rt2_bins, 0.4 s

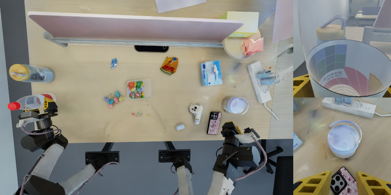R 253 -495 165, 55 -58 -60, -72 -69 0, 31. L 381 480 144, 98 20 -7, 20 -98 0, 61. Camera 459 1 762, -10 -6 -99, 1 -100 6

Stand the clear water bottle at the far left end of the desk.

0 128 108 121 129 129 124 173 129 147 126 127 128 142 108
